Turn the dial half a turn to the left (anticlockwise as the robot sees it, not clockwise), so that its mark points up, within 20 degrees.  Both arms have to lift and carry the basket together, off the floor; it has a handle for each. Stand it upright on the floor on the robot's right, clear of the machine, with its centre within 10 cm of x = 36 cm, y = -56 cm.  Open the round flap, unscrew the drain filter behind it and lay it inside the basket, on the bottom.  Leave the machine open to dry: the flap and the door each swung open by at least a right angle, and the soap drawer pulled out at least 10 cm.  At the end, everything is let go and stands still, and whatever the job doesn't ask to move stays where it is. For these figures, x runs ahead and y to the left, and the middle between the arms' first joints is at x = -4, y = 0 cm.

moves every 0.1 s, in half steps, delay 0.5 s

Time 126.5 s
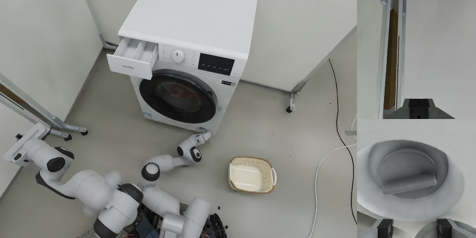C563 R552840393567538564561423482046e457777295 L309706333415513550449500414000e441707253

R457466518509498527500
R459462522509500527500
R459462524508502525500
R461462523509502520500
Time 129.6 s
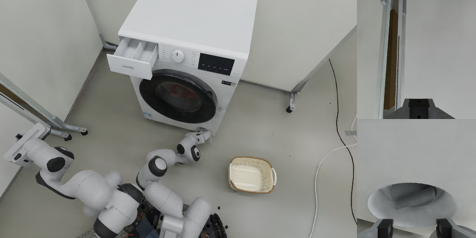C563 R546837395558548566576438479046e463757299 L309706333415513550449500414000e441707253

R513506527
R512506524
R510506518
R509506514
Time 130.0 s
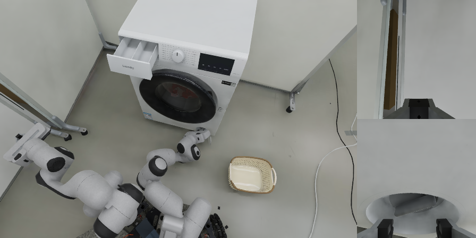C563 R546836397558547567575438479046e463758300 L309706333415513550449500414000e441707253

R507506510
R507506510
R509506508
R507506508
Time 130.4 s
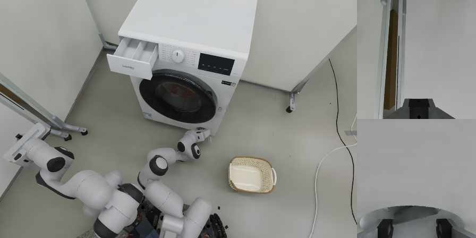C563 R547836400558547567575438478046e464759301 L309706333415513550449500414000e441707253

R506504506
R504502507
R504502505
R504502505
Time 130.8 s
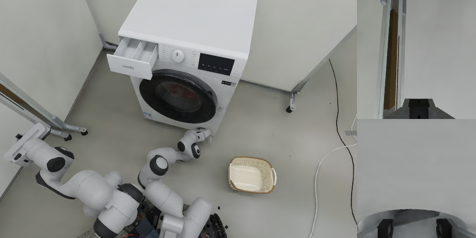C563 R547837400558547566575438478046e464759301 L309706333415513550449500414000e441707253

R504500505
R501500504
R501498504
hold
